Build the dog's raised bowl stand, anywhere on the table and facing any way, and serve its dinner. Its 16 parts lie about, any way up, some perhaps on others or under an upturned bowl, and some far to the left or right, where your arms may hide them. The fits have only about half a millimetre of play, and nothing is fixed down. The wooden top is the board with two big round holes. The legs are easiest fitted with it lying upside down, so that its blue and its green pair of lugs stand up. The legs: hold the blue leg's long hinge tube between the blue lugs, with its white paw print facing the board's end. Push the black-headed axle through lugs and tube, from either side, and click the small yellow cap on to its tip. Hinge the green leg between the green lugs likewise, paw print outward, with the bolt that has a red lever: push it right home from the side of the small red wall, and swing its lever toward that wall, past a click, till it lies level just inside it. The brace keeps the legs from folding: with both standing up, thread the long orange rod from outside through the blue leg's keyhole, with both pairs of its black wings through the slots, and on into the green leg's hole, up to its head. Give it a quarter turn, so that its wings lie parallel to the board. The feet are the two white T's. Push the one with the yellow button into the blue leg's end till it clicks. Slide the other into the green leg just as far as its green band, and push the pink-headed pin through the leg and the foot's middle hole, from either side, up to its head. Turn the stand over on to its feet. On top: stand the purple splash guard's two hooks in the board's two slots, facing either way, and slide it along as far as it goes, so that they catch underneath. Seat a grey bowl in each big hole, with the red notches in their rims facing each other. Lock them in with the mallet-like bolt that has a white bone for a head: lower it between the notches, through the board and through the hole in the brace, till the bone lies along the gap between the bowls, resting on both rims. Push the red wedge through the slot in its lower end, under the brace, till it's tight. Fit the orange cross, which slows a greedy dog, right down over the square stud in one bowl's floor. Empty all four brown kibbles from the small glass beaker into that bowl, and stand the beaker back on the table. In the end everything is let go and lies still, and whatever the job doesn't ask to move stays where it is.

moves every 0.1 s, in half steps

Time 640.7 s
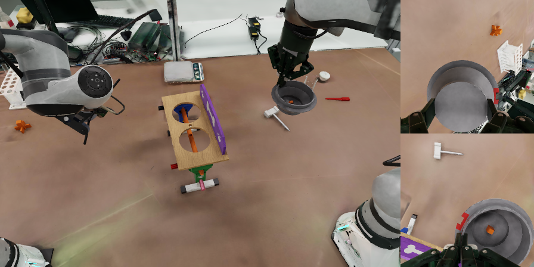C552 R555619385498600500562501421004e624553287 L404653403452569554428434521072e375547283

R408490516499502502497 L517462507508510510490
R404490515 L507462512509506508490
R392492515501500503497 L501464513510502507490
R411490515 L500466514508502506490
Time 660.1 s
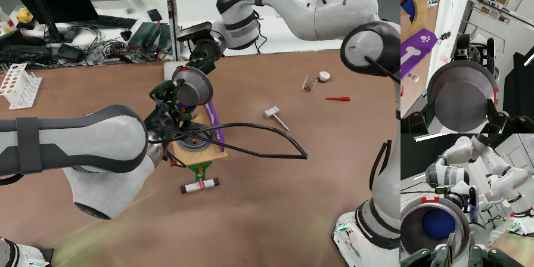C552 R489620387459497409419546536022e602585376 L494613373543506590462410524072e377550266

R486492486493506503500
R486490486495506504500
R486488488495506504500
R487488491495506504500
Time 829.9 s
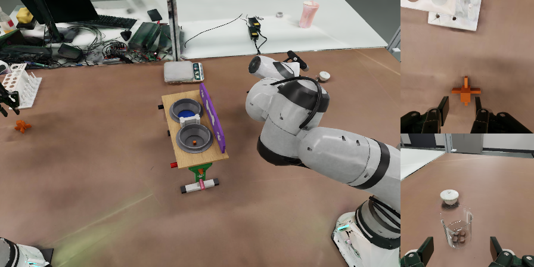C552 R626699480580552531537500407080e556620351 L309696430500600499596500529040e349565337

R551530536 L514564486498504499500
R536524536 L512552486
R524520533502496494500 L509538487
R519518529503496492500 L506528487
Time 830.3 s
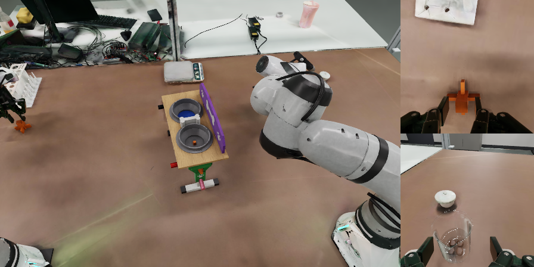C552 R632703482579553530536499407080e559620356 L310704430500600499596500528040e348568340

R513514528503496492500 L505518489
R514514526503496492500 L505516489
R514514526503496492500 L505516489
R514512526503496492500 L505514489
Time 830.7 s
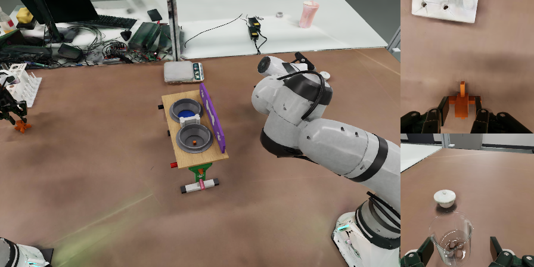C552 R634704483579554530536499407080e560621357 L310707430500600499596500528040e347570342

R512512525504496491500 L505512489
R511510527504496491500 L507512490
R510510525504496491500 L507510490
R508510524503496492500 L507508490
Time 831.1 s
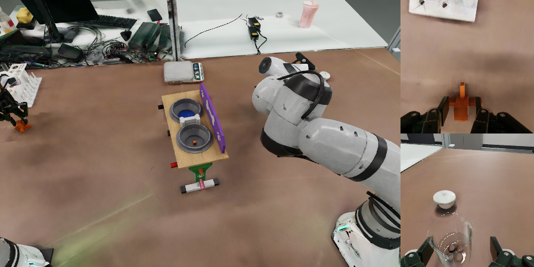C552 R635705484579553531537499407080e560621358 L310709430500600499596500528040e347570342

R506510523503498492500 L507506490
R506508521503498492500 L507502490
R505506522503498492500 L505502489
R504506519503498492500 L505500489
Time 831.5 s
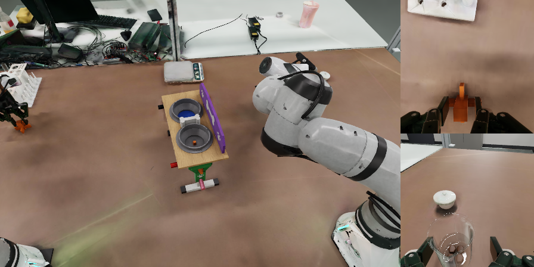C552 R635705484579553531537499407080e560622359 L310709430500600499596500528040e347570343

R504506519503498492500 L505500489
R505506518503498492500 L504500491
R507504512503498492500 L504496493
R507500507502500494500 L503494495
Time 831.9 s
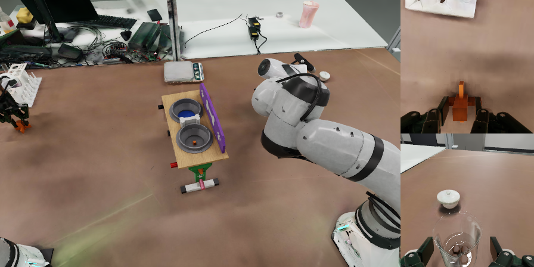C552 R635706486579552532538498408080e561624360 L310710429500600499596500528040e347570343

R503496502 L502492497
R500492500 L502494497
R498492496 L502494497
R497494493 L502494497
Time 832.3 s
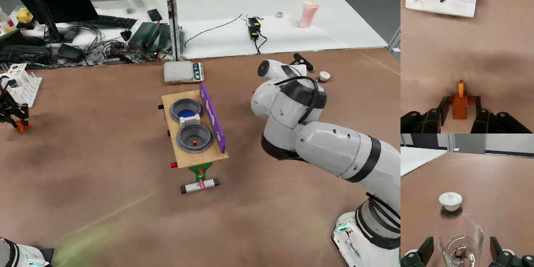C552 R636706487580549533539498408080e561627360 L310710429500600499596500528040e347570342

R498496492 L501496498
R497500491
R497500491
R496500492
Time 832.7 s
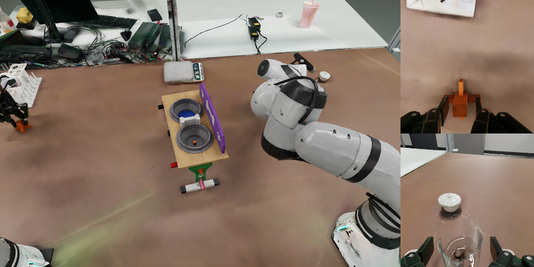C552 R636706487581549533538499408080e561627360 L311709428500600499596500528040e347570342

R497500493
R499500494
R501500496
R501500496
R501500496
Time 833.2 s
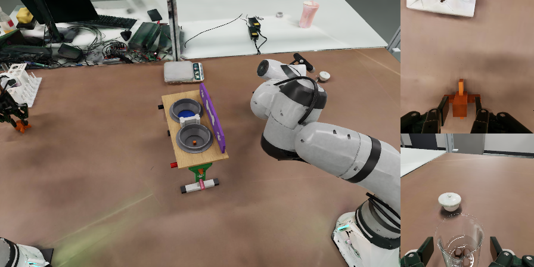C552 R636706487581549532538499407080e560627359 L311709428500600499596500528040e347570342

R501500496501500503460 L500502500500500500460
R502500494499500502460 L500502500500500500460
R502502494499500502460 L500502500500500500460
R501502496500500500460 L500502500500500500477
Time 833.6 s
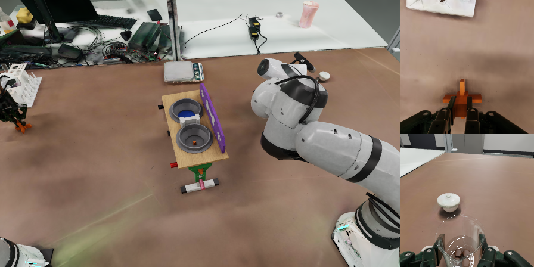C552 R636705486581550532537499407052e560626359 L311709428500600499596500528018e347570342

R499504497500498500460 L500502500500500500482
R498504499500498500460 L500502500500500500482
R499504502500498500460 L500502500500500500482
R499504502
R499504502
R499504502
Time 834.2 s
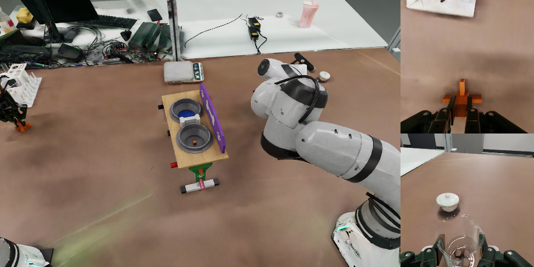C552 R636705486581550532537499407052e560626359 L311709428500600499596500528018e347570342

R499504502
R499504502
R499504502
R499504502
